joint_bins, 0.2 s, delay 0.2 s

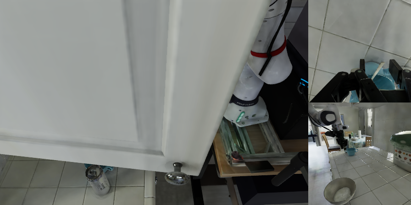R joints 10 18 11 -130 -8 159 9, 543 214 96, 16 7 -99, -31 95 1, 40. Camera 422 614 819, -3 -66 -75, -100 4 0

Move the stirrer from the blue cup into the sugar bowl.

126 128 130 128 131 127 126 0
